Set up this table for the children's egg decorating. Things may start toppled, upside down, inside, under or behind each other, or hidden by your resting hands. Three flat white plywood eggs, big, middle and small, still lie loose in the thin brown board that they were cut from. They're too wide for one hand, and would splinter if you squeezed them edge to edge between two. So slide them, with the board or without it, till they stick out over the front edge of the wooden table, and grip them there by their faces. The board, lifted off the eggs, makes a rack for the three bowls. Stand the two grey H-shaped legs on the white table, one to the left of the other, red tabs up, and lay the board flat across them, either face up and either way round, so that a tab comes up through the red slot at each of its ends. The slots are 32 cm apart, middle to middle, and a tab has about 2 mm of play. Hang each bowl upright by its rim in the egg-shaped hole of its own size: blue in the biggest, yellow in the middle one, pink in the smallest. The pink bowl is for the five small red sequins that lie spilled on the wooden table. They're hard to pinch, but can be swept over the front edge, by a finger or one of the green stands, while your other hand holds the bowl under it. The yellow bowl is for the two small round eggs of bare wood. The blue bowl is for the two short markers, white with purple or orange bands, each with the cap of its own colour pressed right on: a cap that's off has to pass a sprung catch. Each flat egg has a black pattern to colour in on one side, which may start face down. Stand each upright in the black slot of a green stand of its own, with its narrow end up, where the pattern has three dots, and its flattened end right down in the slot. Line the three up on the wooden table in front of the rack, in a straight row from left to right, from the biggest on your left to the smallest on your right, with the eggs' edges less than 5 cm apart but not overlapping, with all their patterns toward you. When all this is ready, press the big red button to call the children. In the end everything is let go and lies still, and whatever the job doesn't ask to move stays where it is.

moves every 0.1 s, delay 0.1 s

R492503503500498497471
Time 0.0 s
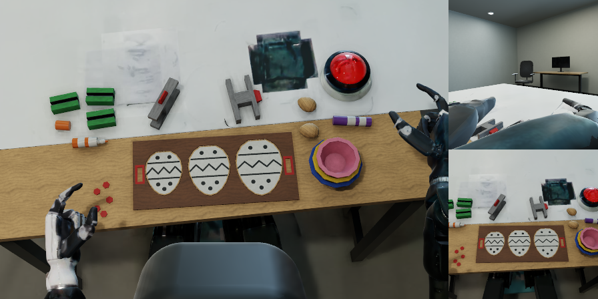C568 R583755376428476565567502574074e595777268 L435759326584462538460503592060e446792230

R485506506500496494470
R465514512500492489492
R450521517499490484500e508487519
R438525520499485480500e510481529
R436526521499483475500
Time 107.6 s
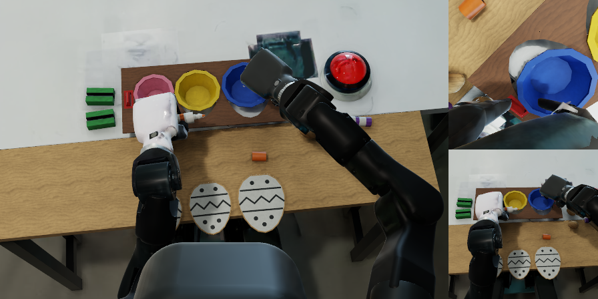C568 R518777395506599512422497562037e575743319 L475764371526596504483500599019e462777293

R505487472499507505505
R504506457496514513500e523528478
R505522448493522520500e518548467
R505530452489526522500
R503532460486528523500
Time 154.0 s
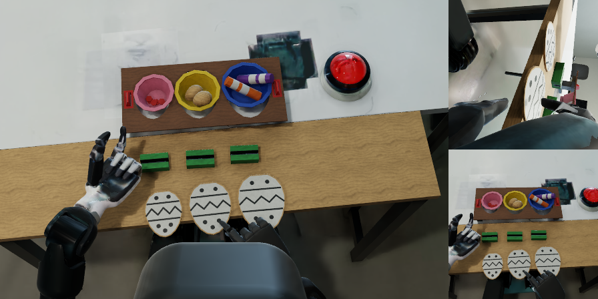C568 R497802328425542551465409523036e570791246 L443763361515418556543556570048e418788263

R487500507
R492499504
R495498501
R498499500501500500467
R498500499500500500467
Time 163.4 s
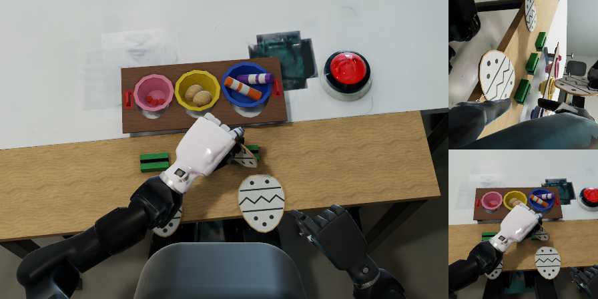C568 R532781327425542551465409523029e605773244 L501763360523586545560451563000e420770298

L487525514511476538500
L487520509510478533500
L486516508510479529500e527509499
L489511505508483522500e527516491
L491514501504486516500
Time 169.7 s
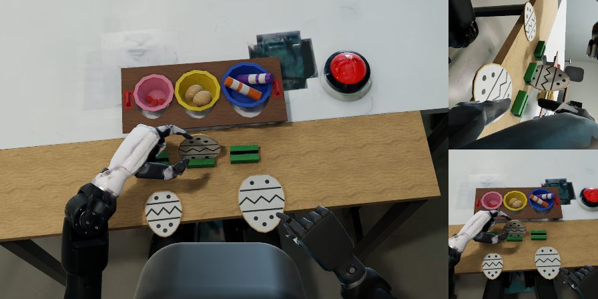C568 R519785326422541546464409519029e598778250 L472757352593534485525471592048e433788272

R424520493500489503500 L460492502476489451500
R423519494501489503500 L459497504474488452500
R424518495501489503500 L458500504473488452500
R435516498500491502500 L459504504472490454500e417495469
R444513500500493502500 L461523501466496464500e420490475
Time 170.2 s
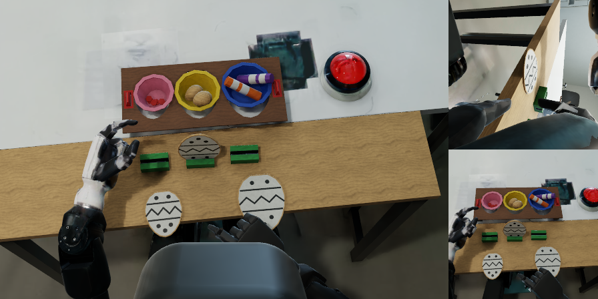C568 R486796324414539533463408514029e577788260 L451752356580441509497511599048e436791263

R462508500501496502500 L465525500470499471500
R475505500 L473515500476500473500
R487502500e492500508 L478510503481499478500e480493498
R494501500e498499507 L480507503486500484500
L487504502491500489500
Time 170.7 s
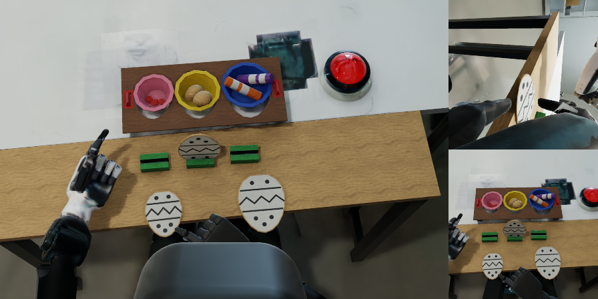C568 R475799324412537530465407511029e566790265 L437761357547422541511552585048e416788258

L492501501494500493500
L497500501498501496500e485493500
Le485494500
hold
hold
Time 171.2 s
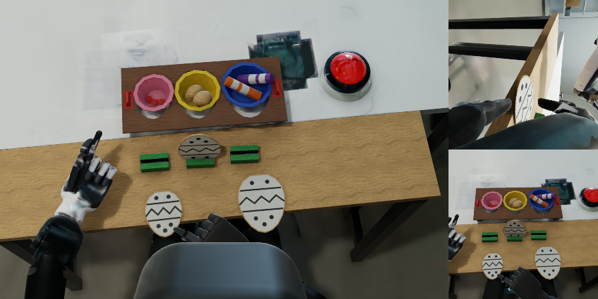C568 R475799324412537530464407511029e566790266 L434762357542422546514555582048e412786258

hold
hold
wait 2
R495505502499499500500
R489509504
R485508505
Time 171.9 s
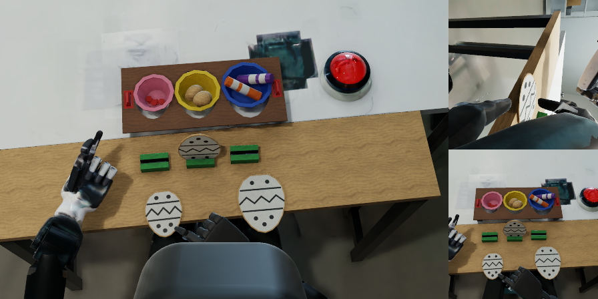C568 R475801326413538530464408512029e565790267 L435762357542421545515555582048e411786258

R481503504
R483500503
R484499502
R490499500
R494499499
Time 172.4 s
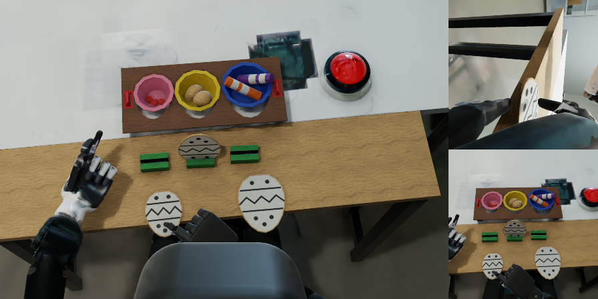C568 R468803328412538530464407513029e559790270 L435762357542421545515555582048e411786258

R497499499501500500469
R498499499501500500469
R498499498
R498500498
R498500498
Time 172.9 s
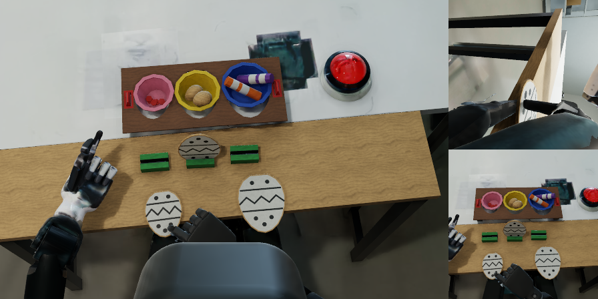C568 R468802328412537530465407512003e558790270 L435762357542421545515555582048e411786258

R498500499
R498500498
R498500498
R498500498
R498500499
R498500499
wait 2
R501493499
R504485498499500499500
R505470500503499498500 Le485493500
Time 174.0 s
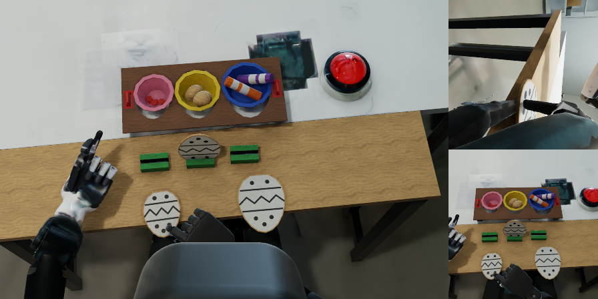C568 R467799327412538529464408512003e560789271 L435762357542421545515555582048e410785258

R506462501508498497500 Le481490500
R509451505519496494500
R511443508528493491500
R512444514532492489500 Le485491501
R511448518533493487500 Le481489502
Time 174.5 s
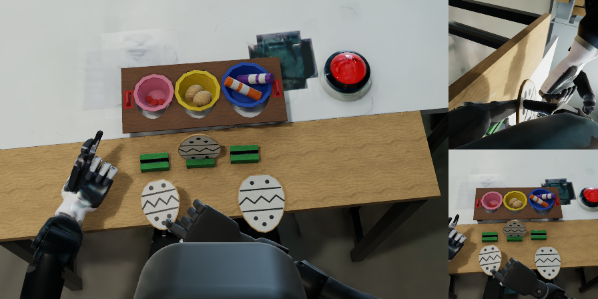C568 R470778328415539535453414479003e570783280 L435762357540421545515555582048e406783258

R508454522533494486500
R506457524533494486500
R504465530532495485500 L510501502500499499500
R503470535532496484500 L520502505500498498500e512505509
R501473541532498484500 L538503508500497496500e529513515
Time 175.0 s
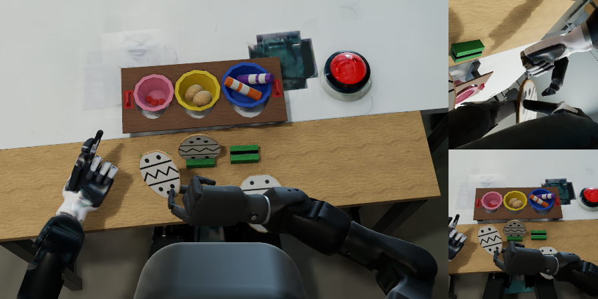C568 R473761339421538549438453437003e578765302 L437763358540421547514555582048e406783260

R500475545532499484500 L548504511501496494500
R498479544528500486500e493451537 L553503512501497492500
R496482541524500488500e490456530 L551504512501497492500
R497487530517500491500 L537501508501498494500
R498489521511501494500 L526501505500499496500
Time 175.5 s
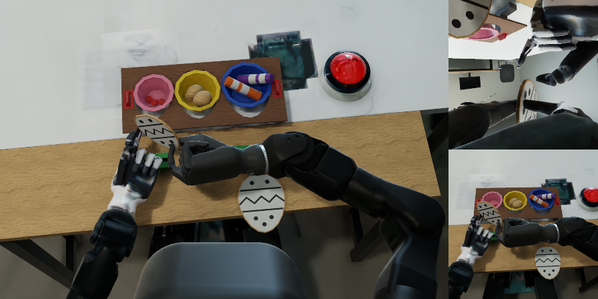C568 R473753359430531564432498426003e576747316 L459765363529417548514553584048e423788266

R498494509506501497500 L511500503
R499498503 L503501501
hold
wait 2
L500495502499500503500
L502488503500500506500
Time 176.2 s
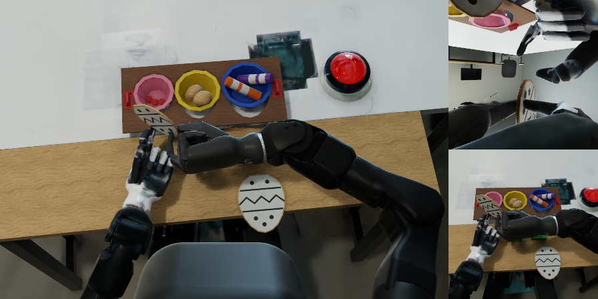C568 R472752361431530565432503426003e575743319 L461765364528418549513554583048e428789268

L503478504502501506500
L504475503501501505500
L504476502
L503478501
L502484500501501499500
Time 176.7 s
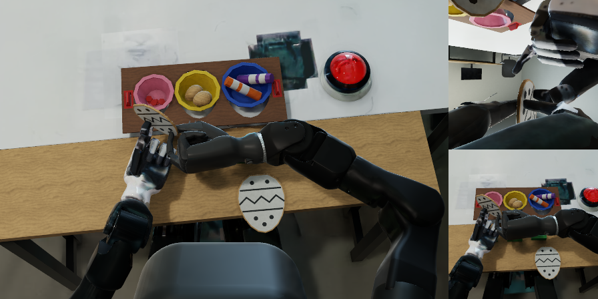C568 R472752361431530566432503427003e575743319 L463756365534419549509554583048e427787273

L502487500
L502493501500500500488
L502497501500500500488
L501499501500500500483
L501500501500500500488
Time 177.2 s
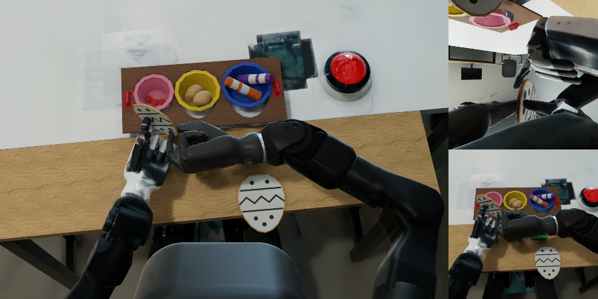C568 R472752361431530566432504427003e575743319 L463753365533419548510554584032e427786276

L502500502501500500484
L502499502501501500489
L502499502500501500483
L501499502500500500486e507501500
Le507502499
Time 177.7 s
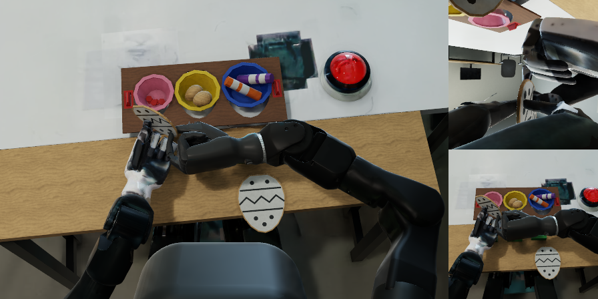C568 R472752360430530565433504426003e575743319 L463753366534419548510554584000e428786276

hold
hold
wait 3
R500500500500500500530
R500500500500500500530
R500500500500500500518
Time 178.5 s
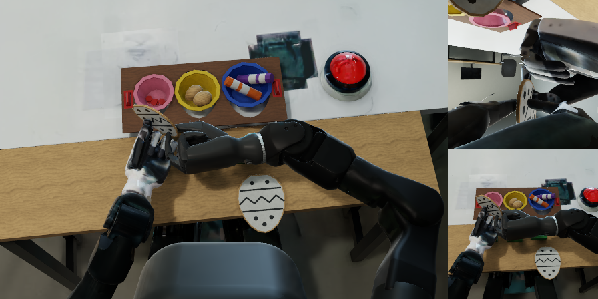C568 R472752361430530565432504426024e575743319 L463752366533419548510554584000e429787276

R500500499500500500505
hold
hold
hold
R509498497
R518496494499500501500
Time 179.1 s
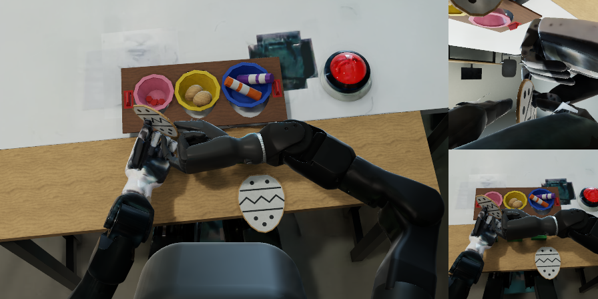C568 R473752360430529565433504426025e578744317 L463752366533419548510554584000e429787276

R531498489494502504507
R541501485489503507507
R554515481479505513505 L501497500504498504500
R563525478472508518500 L502495500507497508500
R567537477469511521500 L506492500513494516500
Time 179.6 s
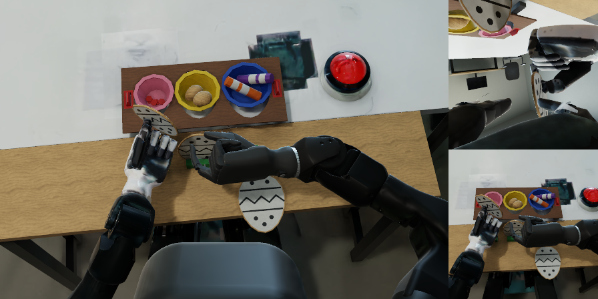C568 R492752353428531562431474433029e592750305 L464751366537418544505549587000e429787276

R567541475469512522500 L507488500520490523500
R566544476469514522500 L517485497526490531500
R565545476469515522500 L524483496529490538500
R563546475471517522500 L532485495529491542500e503495512
R562546473473519522500 L536487495528492544500e501493515
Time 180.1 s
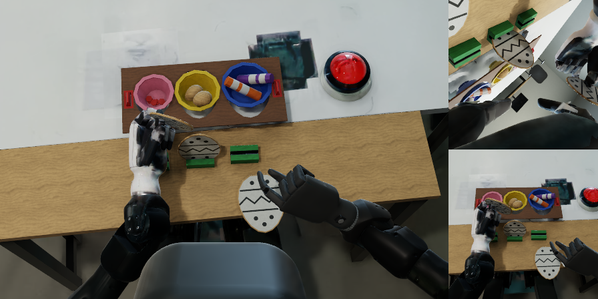C568 R522768342428532562443422474029e605765274 L472742363578440517472491596000e429785280

R560545472474521522500 L541494495525494544500
R560544473475522521500e495520421 L546497494524497547500
R550536475480520517500e489517429 L546502495522497549500
R541530477484518515500 L545506497521496550500
R527521483488512511500 L543513500519496550500
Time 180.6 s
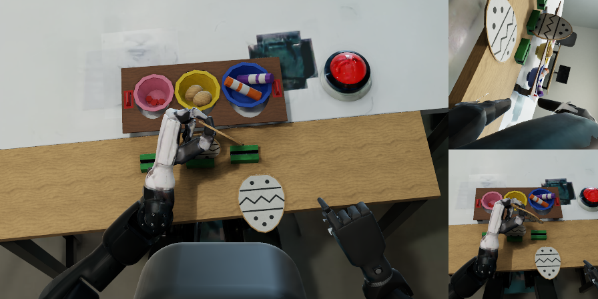C568 R549785332440534573472406520029e605773245 L496744359598515514499436577000e425778290

R517513489492508507500 L540516501518496551500e493475530
R509505495497504503500e489507480 L534520504516494551500e500476528
R504502498e488508485 L530522507514492549500
R502501498 L525525510513489550500
R500502499 L521524512514487550500e534495516
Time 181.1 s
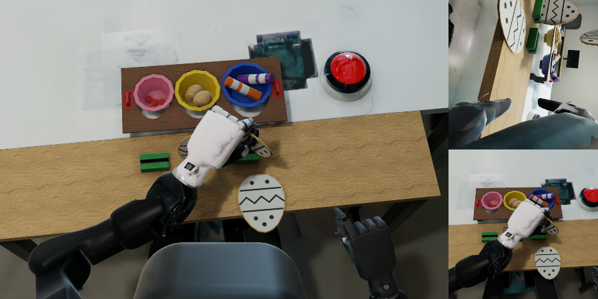C568 R553787329444534575479406527029e601775235 L511759362540582540553443563000e427768303

L516524512512484545500
L514527511511482544500
Re492505493 L510523509511481539500e545496509
Re490506492 L509519507512482533500e547502501
L509520503509484525500
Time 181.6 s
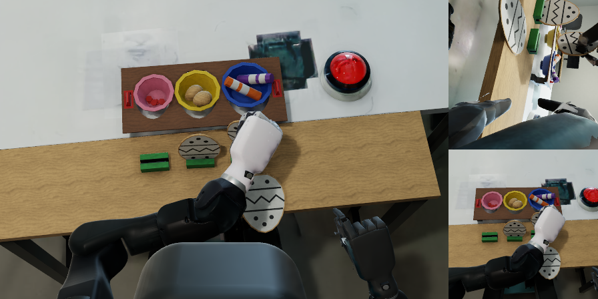C568 R553787330443534575478406527029e600776234 L513772369458569559560473575000e444766307

L508521501507486519500
L506514501505491512500e529511486
L505510500503495507500e521514483
Re494503495 L502509498499497502500
Re494503496 L501507498
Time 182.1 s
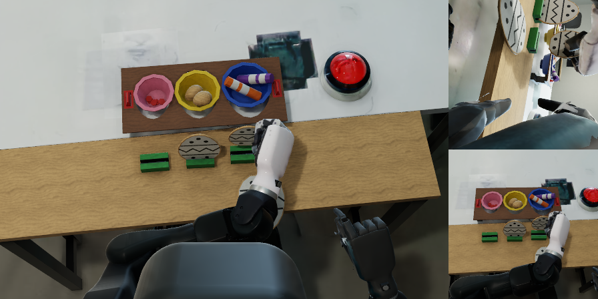C568 R553787329443534575478406527029e598777232 L514778370437553556553477581000e456769304

L500502499
hold
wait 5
L497507499500498500500
L495514497500496499500
L497515497e506514482
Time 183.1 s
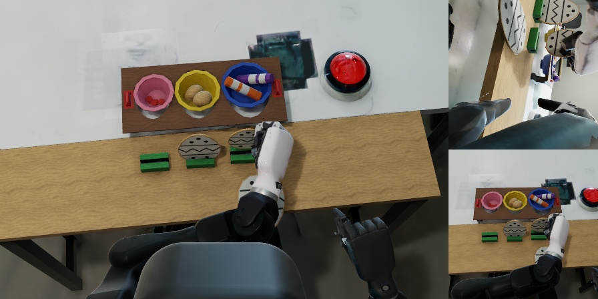C568 R553787329443534575479406527029e597778232 L513780369435553554551477583000e458771301

L500513497e507515481
L501510497
L500506498
hold
hold
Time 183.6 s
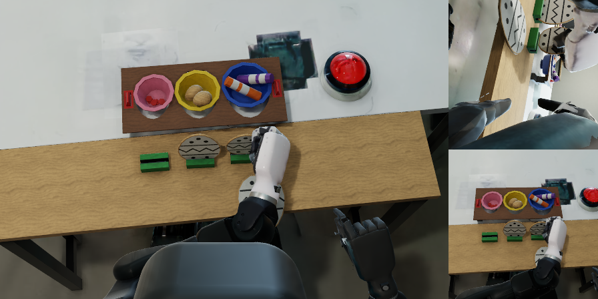C568 R553787329444534575479406527029e597778232 L513783369435554553550478584000e459775297

hold
hold
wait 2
L500501501
L500502503
L500502504
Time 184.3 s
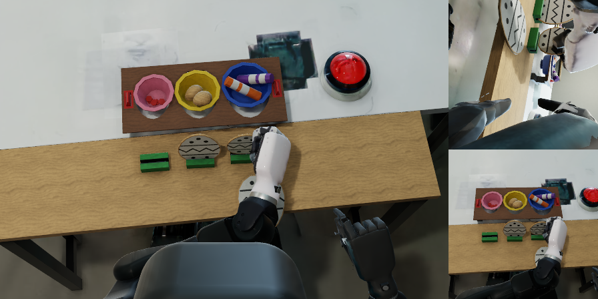C568 R553787329443534575479406527029e597778232 L513784369435553554550478583000e460775296

L501501504500500499500e507506490
L501505501e508509486
L500514496
L499515496
L498514497
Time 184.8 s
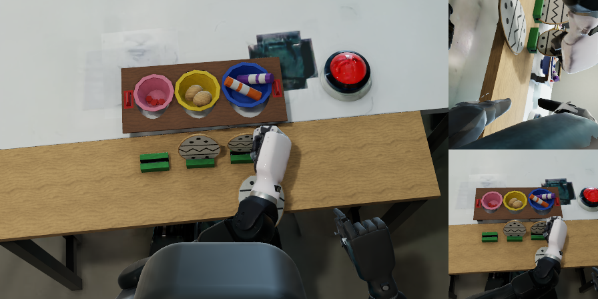C568 R553787329443534575479406527029e597778232 L514784370436553555550475583000e462777293

L498513498
L498513498497500501500
L497513498496500502500e501504494
L497512498496499502500e501504494
L497513497496499501500
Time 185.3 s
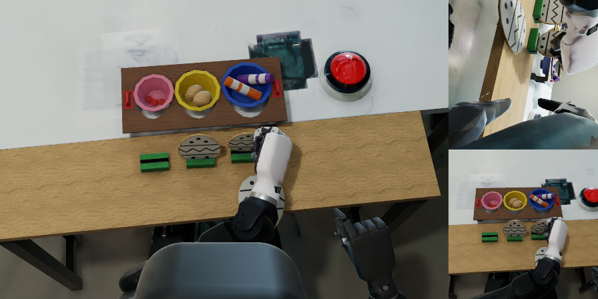C568 R553787329443534575479406527029e597778232 L514785370436553556551474582000e462777292

L497512497496499501500
L497510498497499501500
L497508499
L499502500
hold
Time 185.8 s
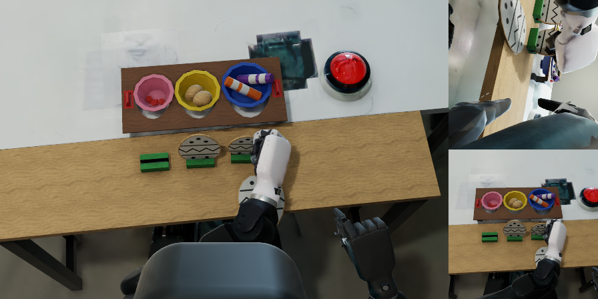C568 R553787329443534575479406527029e597778232 L514788369435554554551477583000e463778291

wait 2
L499502500
L499503500
L500502499500500500534
L500501499500500499534
L500501500500500499520
L500500500500500500505
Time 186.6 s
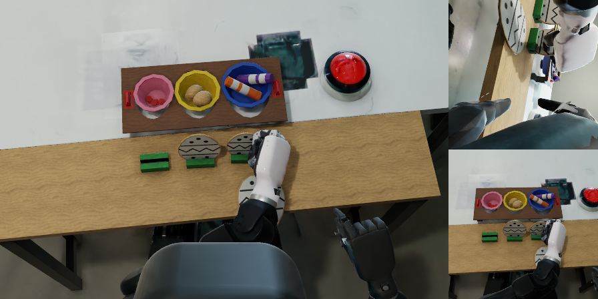C568 R553787329443534575479406527029e597778232 L514788369435554554550477583029e463778291

hold
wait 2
L503496497
L506492493
Re494503495 L514482493500501500521
Re492504495 L521475494500501499521
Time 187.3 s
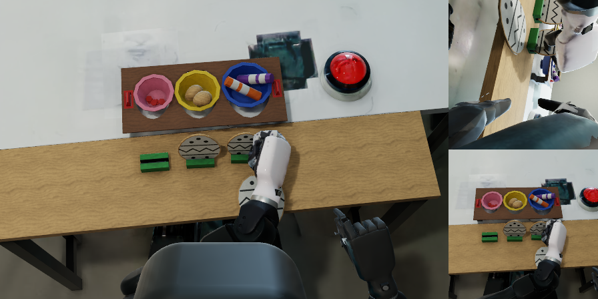C568 R553787329443534575479406527029e596778231 L515787367434554552550479584040e463777292

R492504495 L512465495496500495510
R482508491499499500500 L499457496492500492500
R463516483499497500500 L487443495490503489500
R448522478499497500500 L479433494488505487500
R445521485499497501500 L473425492491511487500
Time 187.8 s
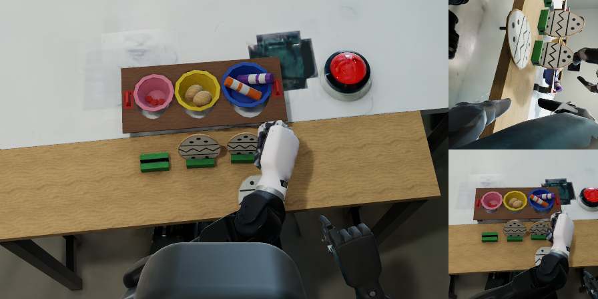C568 R541793324442536573476407527029e589782229 L514767362445572542551490585047e461772298

R450517496 L469424491493515488500e463468542
R466511503 L459433490497520493500e440464543
R478506506500499501500 L450438491502524497500
R489502504 L448458492505522501500
R497499503e493503501 L451475494507518504500e419468509
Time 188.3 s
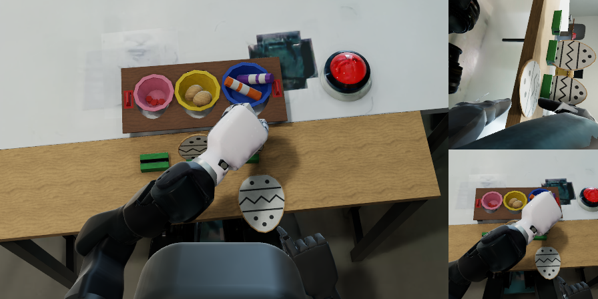C568 R526799324440536571477407528029e578787230 L498739354474582551581490558048e440760311

Re494502499 L464490496504512505500e433472503
L470497500503505506500
L487500500502502503500
L495500501e490494500
Le494495501
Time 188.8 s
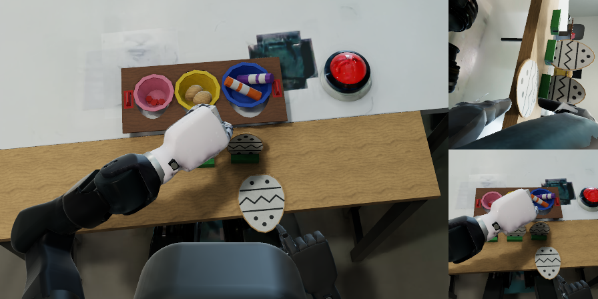C568 R525799324440536571476407527029e577788230 L488738353477579557588493546048e419752313

hold
L500498500
L501498500
L501498500
L500498500
L500498500
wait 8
R495505504
R490509508
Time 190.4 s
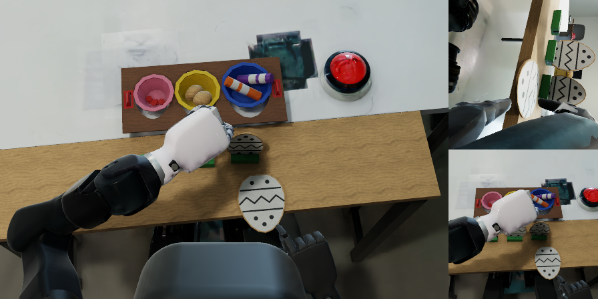C568 R525800324440537571476407528029e576788231 L488737353476579557588493547048e418752313

R487507511
R487502513
R488500512
R490500511
R494499507
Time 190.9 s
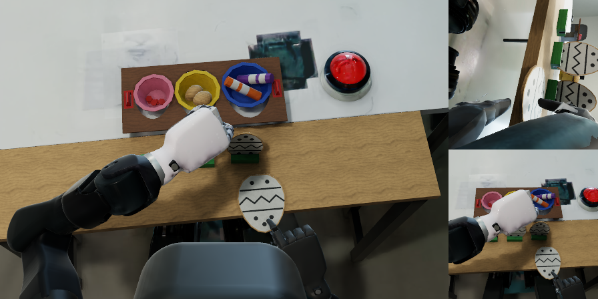C568 R520803329440537571476407528029e572790235 L488737353476579557588493547048e418752313

R497498504
R499499502501501500469
R500499501501501500469
hold
hold
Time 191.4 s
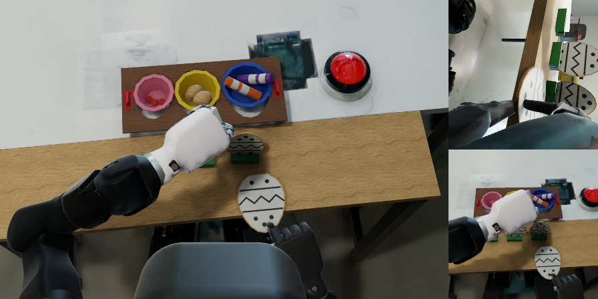C568 R520803330440536571476407528004e571790236 L488737353476579557588493547048e418752313

hold
hold
hold
hold
hold
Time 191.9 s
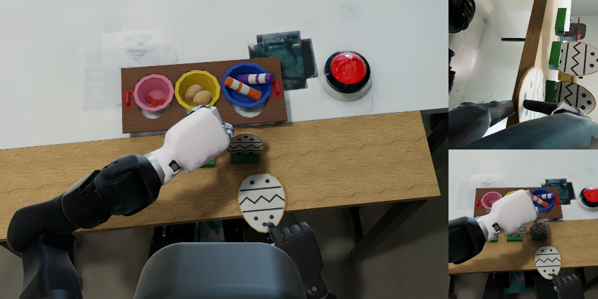C568 R520803330440536571476407528004e571790236 L488737353476579557588493547048e418751313

hold
R502491499
R504483497
R499471497503498498500 Le488487502
R492466497506495495500 Le484483503
R482460499514489489500 L497500501
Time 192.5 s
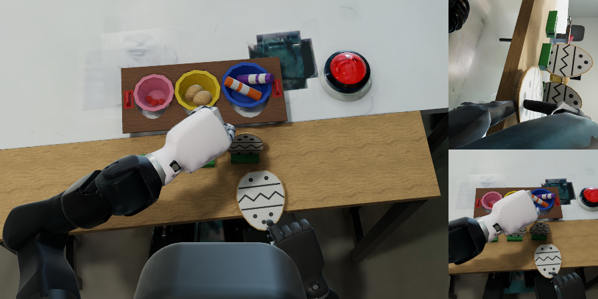C568 R518793329439536571473407523003e574789238 L488738352477579557588492547048e416749314

R474458502521485484500
R472457507524484482500 L508498502499499501500e499484508
R471458510525484481500 L515497503499498502500e506478513
R473459516525486480500 L521495503500498504500
R475460520526488479500 L525495503499497504500
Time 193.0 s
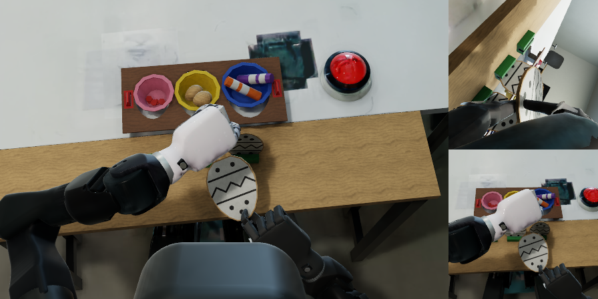C568 R504775332433531568443421480003e582786255 L492737354472579555587496550048e417742317

R478462527526490478500 L525496501499499503500
R479463533526491478500 L520496500500500502500e515483511
R483464535525493480500 L510498500e504484507
R486467535523495483500e507461565 L503498501
R491476527516497488500e506467547
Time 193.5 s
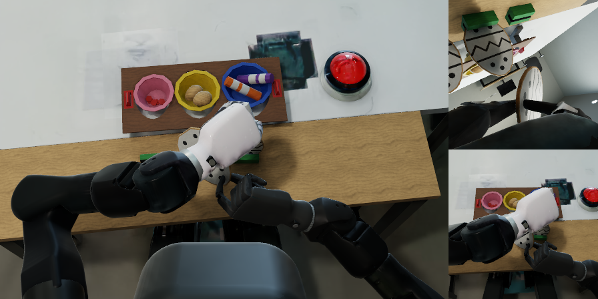C568 R495761345434527570426460446003e587776282 L500736354469578554586498551048e424737322

R495482520510499492500
R498490510505500496500 Le497493501
R499497504 Le497493501
hold
hold
